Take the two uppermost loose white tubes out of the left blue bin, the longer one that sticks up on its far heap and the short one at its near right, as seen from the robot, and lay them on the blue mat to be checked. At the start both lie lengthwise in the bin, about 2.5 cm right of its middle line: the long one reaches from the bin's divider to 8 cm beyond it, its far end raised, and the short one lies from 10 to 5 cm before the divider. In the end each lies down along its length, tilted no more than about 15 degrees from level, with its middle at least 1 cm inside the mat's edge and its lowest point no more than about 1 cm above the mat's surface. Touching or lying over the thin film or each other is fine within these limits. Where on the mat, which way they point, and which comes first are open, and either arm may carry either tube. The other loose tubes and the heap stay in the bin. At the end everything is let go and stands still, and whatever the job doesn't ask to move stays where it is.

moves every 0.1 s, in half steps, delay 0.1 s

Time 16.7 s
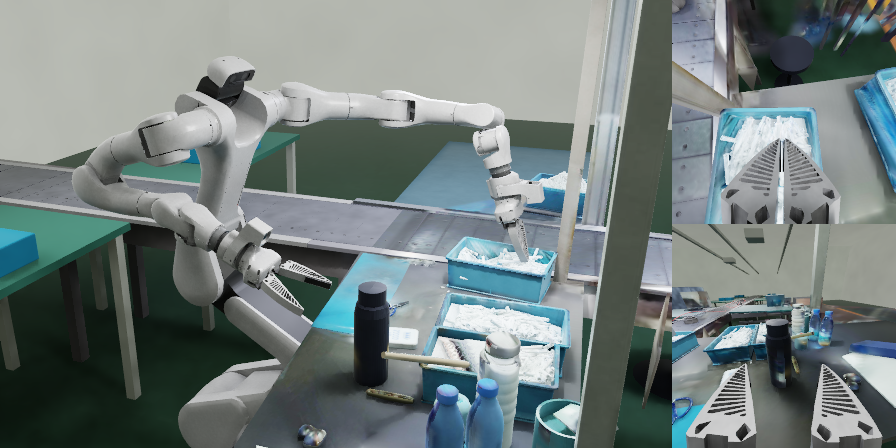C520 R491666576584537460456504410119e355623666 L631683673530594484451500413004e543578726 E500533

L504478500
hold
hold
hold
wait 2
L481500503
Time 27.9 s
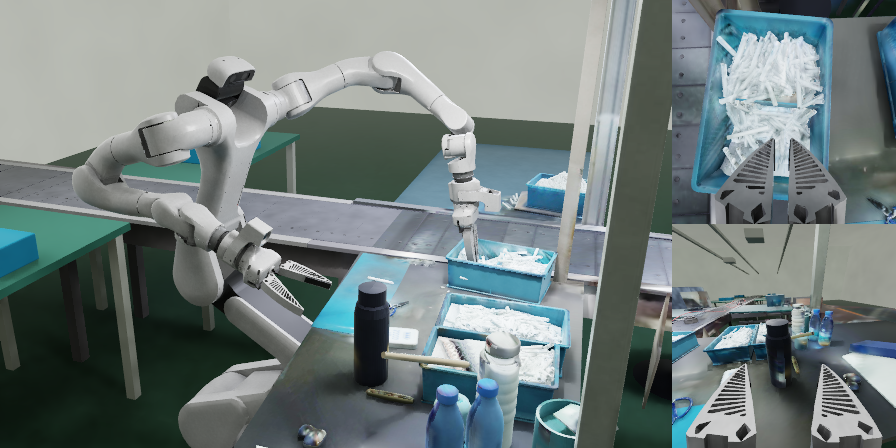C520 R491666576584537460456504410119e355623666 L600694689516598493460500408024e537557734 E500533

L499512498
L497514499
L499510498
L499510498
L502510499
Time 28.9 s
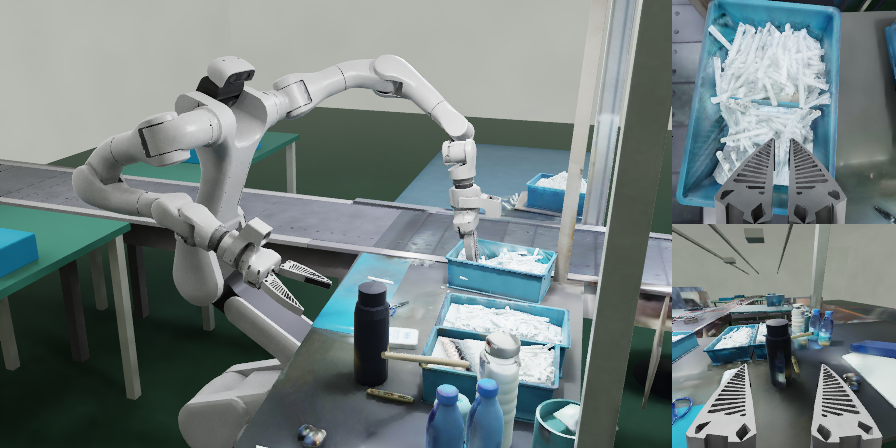C520 R491666576584537460456504410119e355623666 L600699689516598493461500408023e538559733 E500533

L499502498500500500492
L500500500500500500492
L500500500500500500493
L500500500500500500495
L500500500500500500495
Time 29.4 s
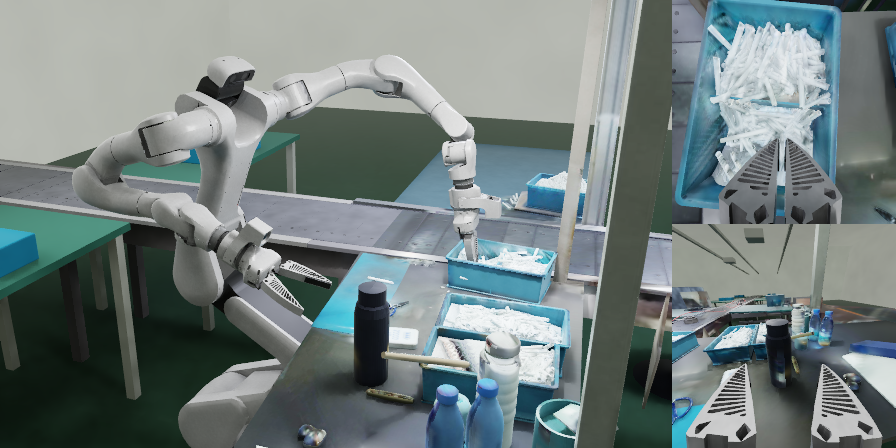C520 R491666576584537460456504410119e355623666 L600699689516598493461500408008e538559733 E500533

L500500500500500500495
L500500500500500500495
hold
hold
hold
L500500500500500500506
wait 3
L500484500
L500468500
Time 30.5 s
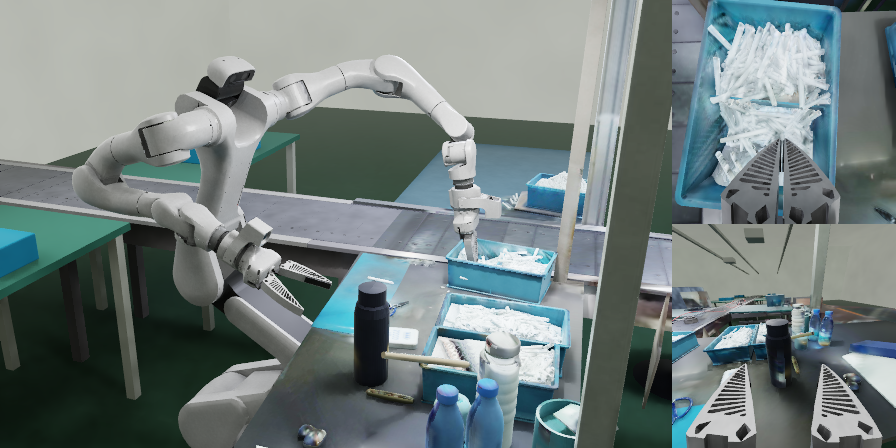C520 R491666576584537460456504410119e355623666 L600698689516598493461500408003e538559733 E500533

L497442499
L496424500
L498448501
L498480501
L495500503
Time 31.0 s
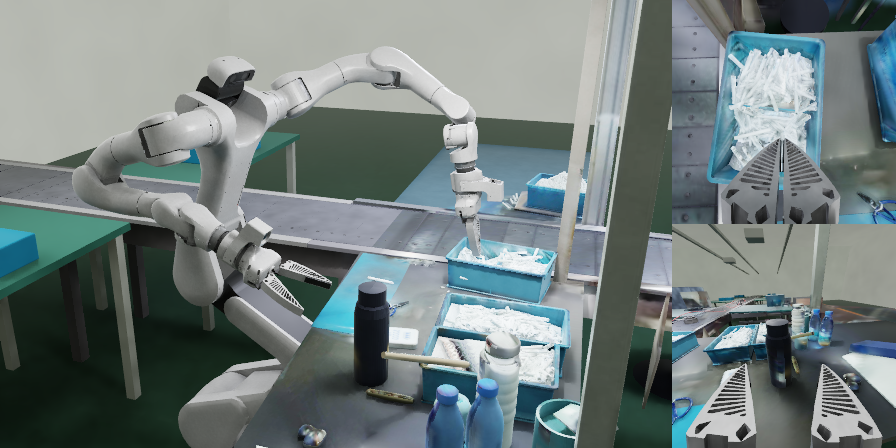C520 R491666576584537460456504410119e355623666 L601687688517598492461500408003e536553735 E500533

L493500504
L493500504
L495500503
L496502502
hold
hold
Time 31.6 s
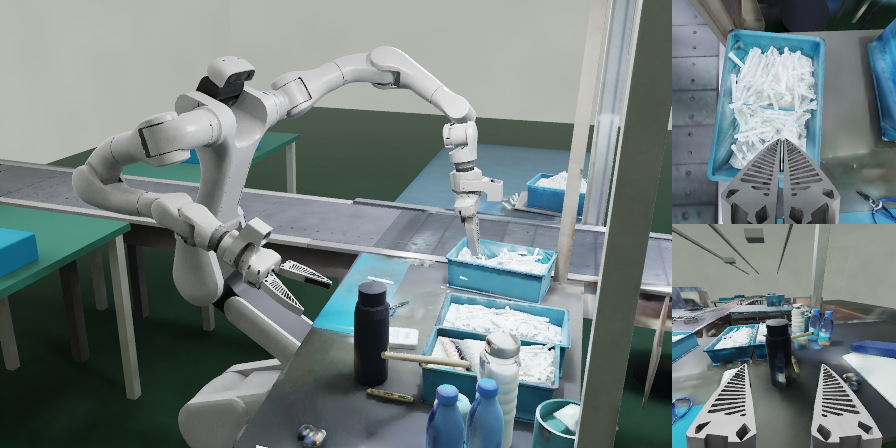C520 R491666576584537460456504410119e355623666 L600687689517598493461500408003e535553736 E500533

hold
L494482501
L487464502
L464452496
L443452493499504498500
L435464486499506498500
L435480483
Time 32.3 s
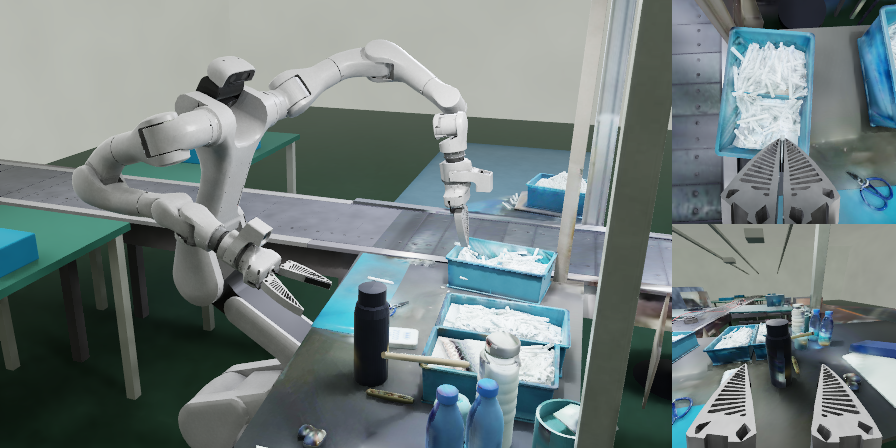C520 R491666576584537460456504410119e355623666 L591679689516599494460500408003e531548742 E500533

L435490483497504499500e480498544
L434492484497506499500e479500542
L431494484
L433496483497504499500
L433502483
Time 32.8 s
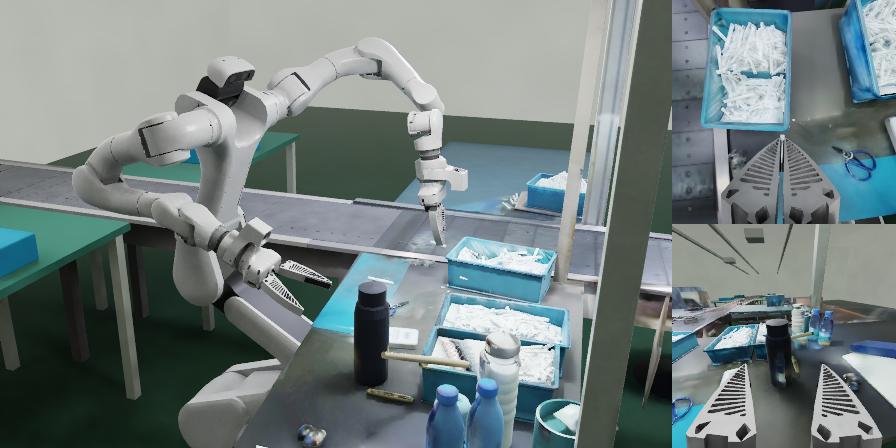C520 R491666576584537460456504410119e355623666 L573678687515599493456500410003e526547751 E500533

L432506485498504496500e484492517
L434508484e488490511
L442510483
L441520485
L440524488
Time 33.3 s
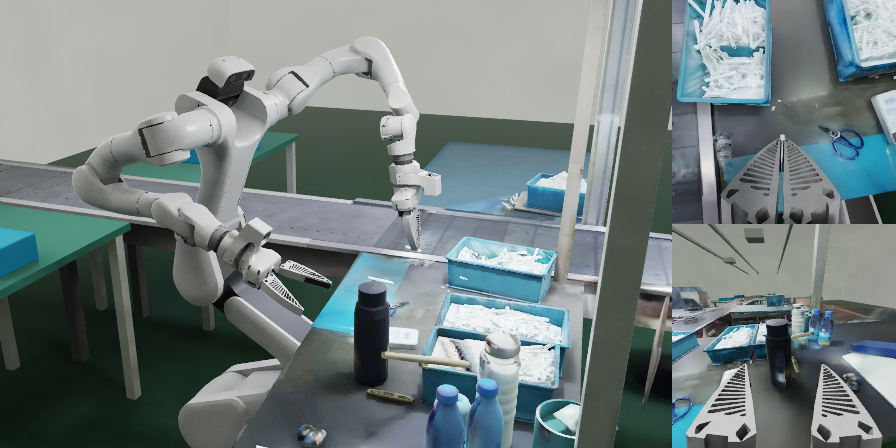C520 R491666576584537460456504410119e355623666 L555681684516598492454500411003e524547756 E500533

L441530490498500496500
L439534491
L438536489496500497500e512506485
L446546491e519508472
L458548488497502495500
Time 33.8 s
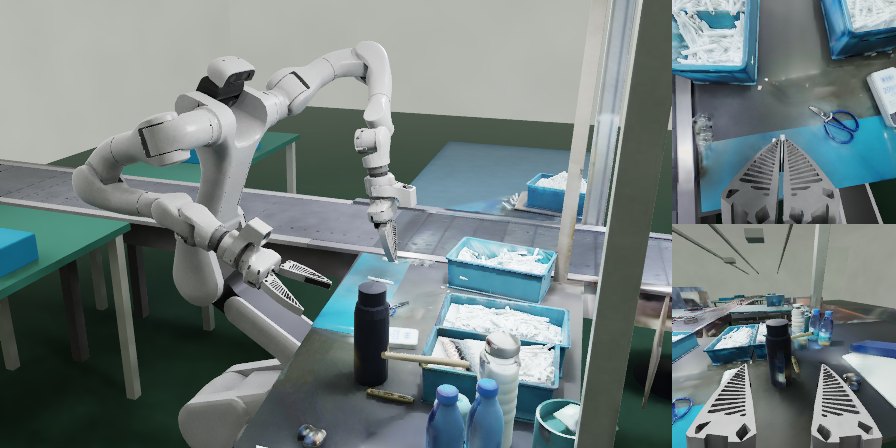C520 R490666576584537460456504410119e355623666 L540689682517598491454500411003e526551755 E500533

L461552493
L470538498
L484534499
L495532496498500496500
L495532496e519512470
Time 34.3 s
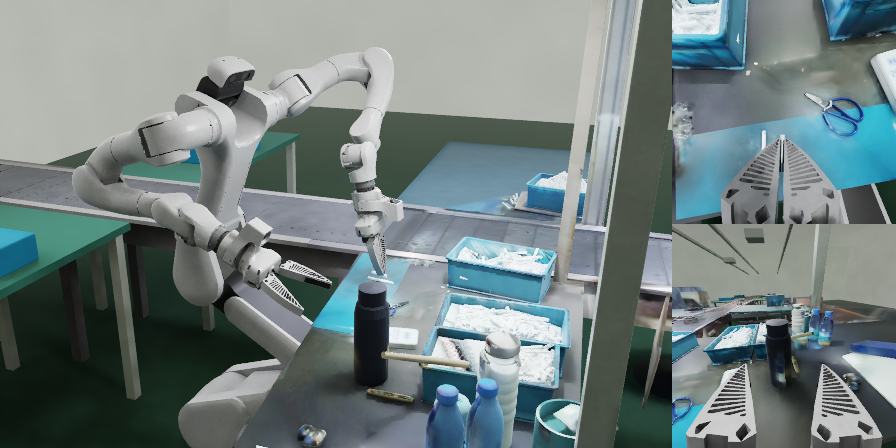C520 R490666576584537460456504410119e355623666 L533699681519598490454500411003e531556749 E500533

L494526496e514506470
L497520495
L502512495
L504510494
L504510491
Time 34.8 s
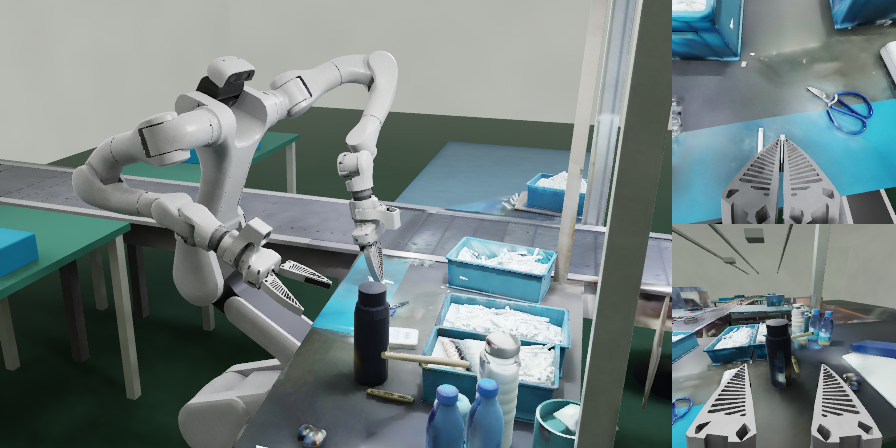C520 R490666576584537460456504410119e355623666 L532705682519598491454501411003e534558744 E500533

L504510491496502497500
L505510493
L504510495e507502483
L504508494e506500481
L504504495
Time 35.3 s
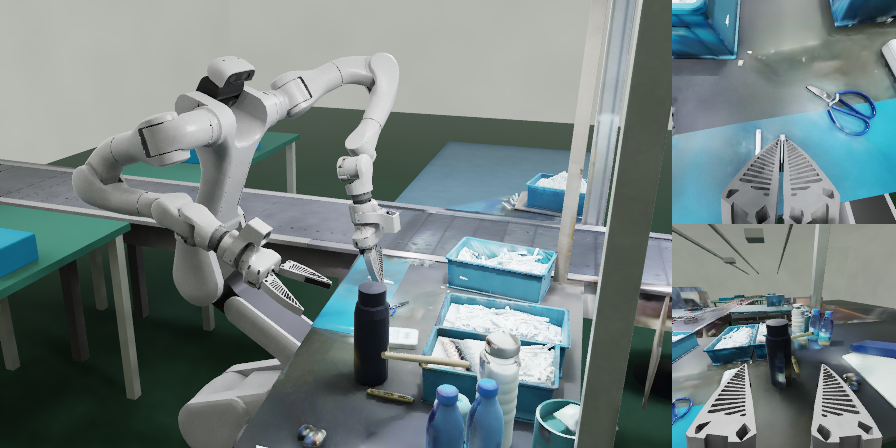C520 R490666576584537460456504410119e355623666 L532707681520597489453500412003e535560743 E500533

L501502497
L502500495
L502500495
L502498495
L504498494
L502498495
L503498496
hold
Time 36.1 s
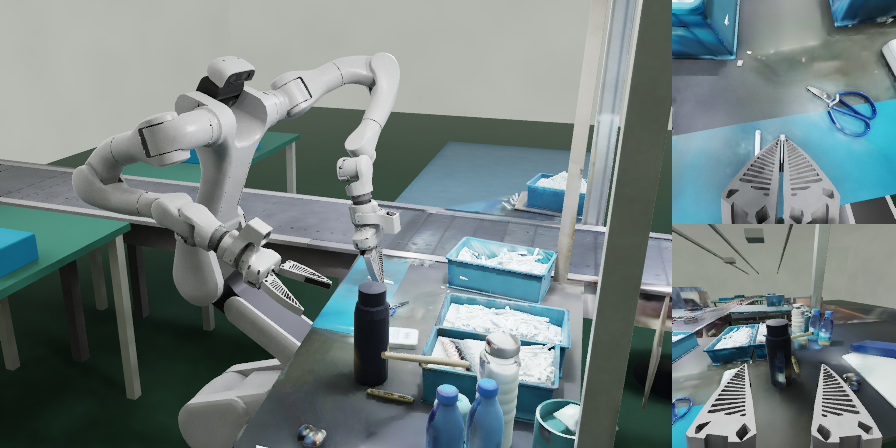C520 R490666576584537460456504410119e355623666 L532708681520597489453500412003e536560742 E500533

hold
L502500499499500498523
L502500499499500498523
L498502501500500500514
hold
hold
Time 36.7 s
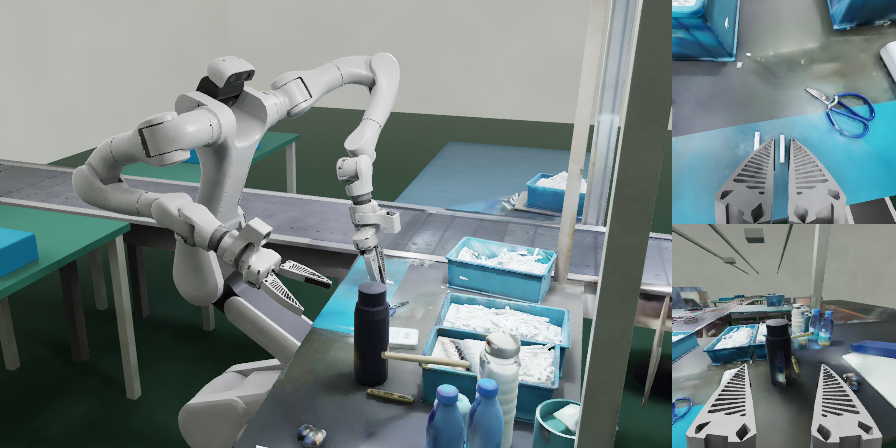C520 R490666576584537460456504410119e355623666 L532707680521597488453499412024e536559742 E500533

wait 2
L501484502
L501468502501500502500
L500446500502500504534
L502432499502500504534
L503418496501500502540
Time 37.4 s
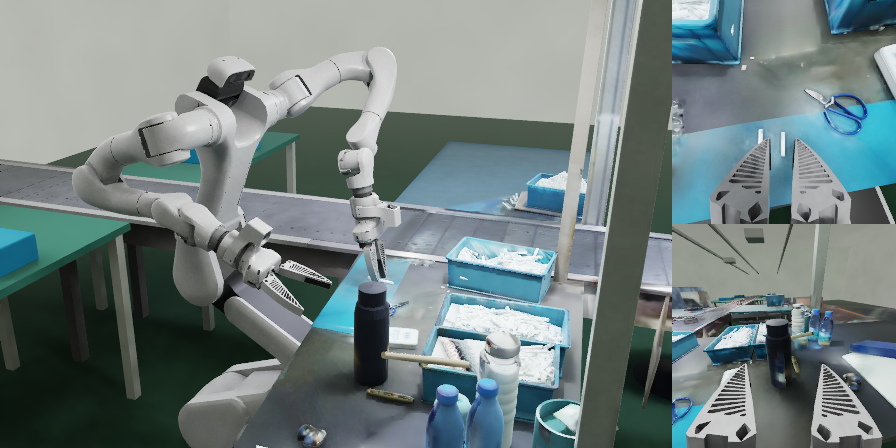C520 R490666576584537460456504410119e355623666 L532701681519598490454500411047e532554745 E500533

L504410495501500502536
L504406495502500504540e447428525
L505402493502502504537e445428519
L512436492499502498523
L511474495499502498509
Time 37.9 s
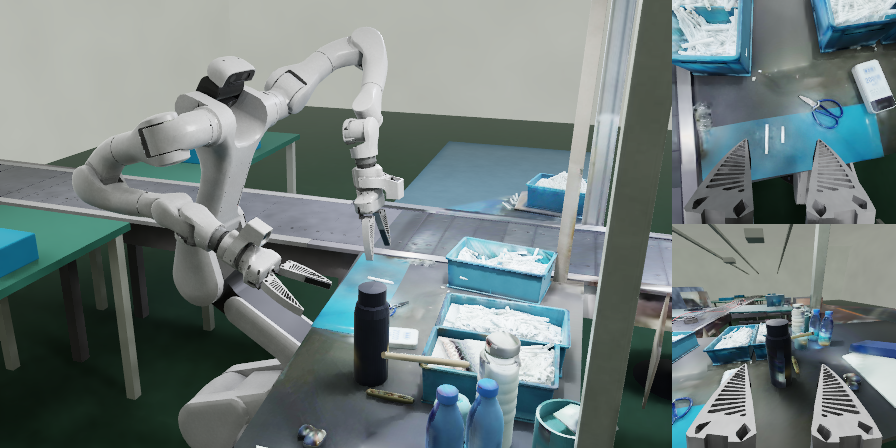C520 R490666576584537460456504410119e355623666 L531681681515598492454500411115e522540751 E500533

hold
hold
L496500500
L496500500
hold
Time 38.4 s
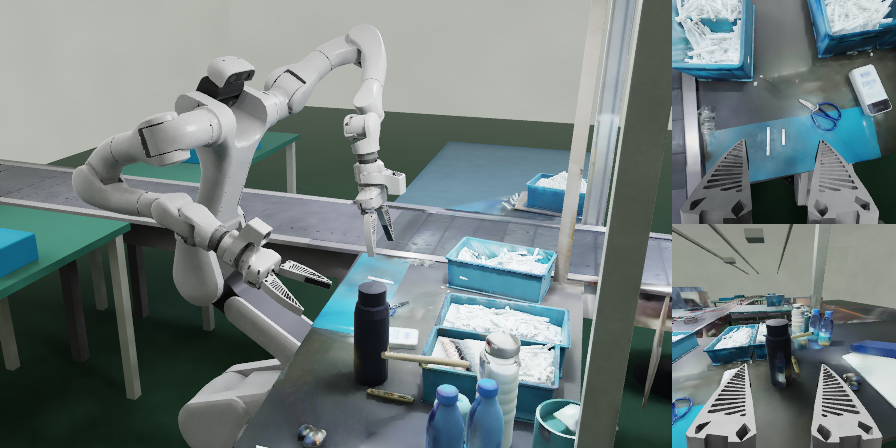C520 R490666576584537460456504410119e355623666 L533679681516598492453500412119e521539752 E500533

hold
hold
hold
hold
hold
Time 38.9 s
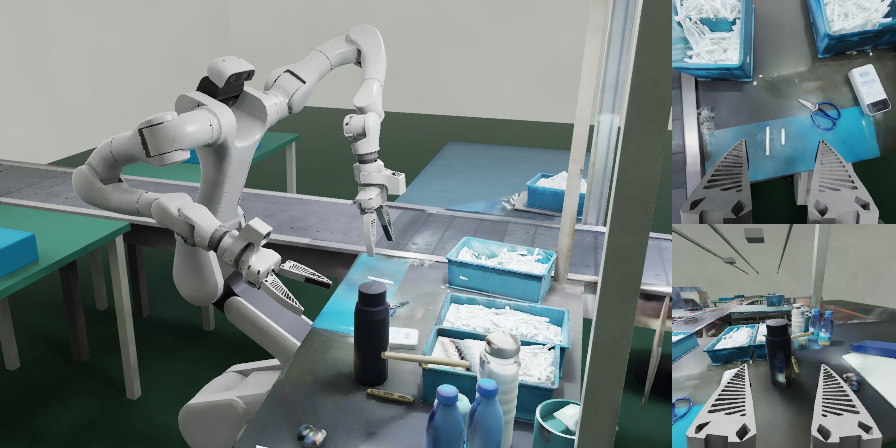C520 R490666576584537460456504410119e355623666 L532679681516598492453500412119e520539752 E500533

hold
hold
hold
hold
hold
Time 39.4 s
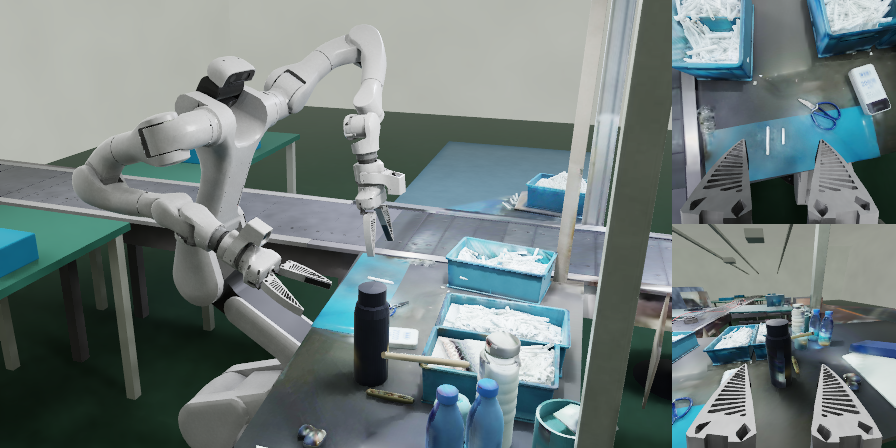C520 R490666576584537460456504410119e355623666 L532679681515598492453500412119e520539752 E500533

done
